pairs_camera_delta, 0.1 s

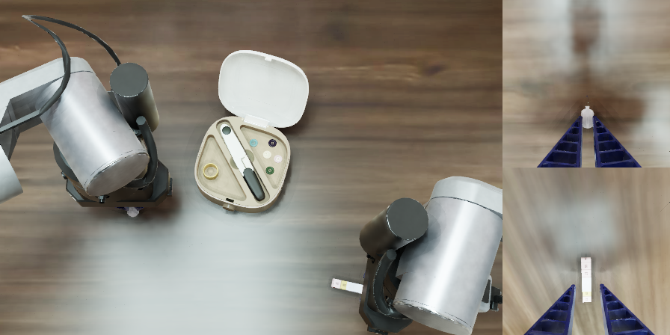R 146 151 823, -1 29 96, -21 94 -28, 27. L -158 49 874, -1 28 96, 100 0 1, 13. Camera 866, 1 -28 -96

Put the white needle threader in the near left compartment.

R: position x=+0 y=+0 z=+0 rotation rx=+0.0 ry=+0.1 rz=+0.1 grip=-1 | L: position x=+0 y=-2 z=-9 rotation rx=-0.1 ry=+0.0 rz=-0.2 grip=-13
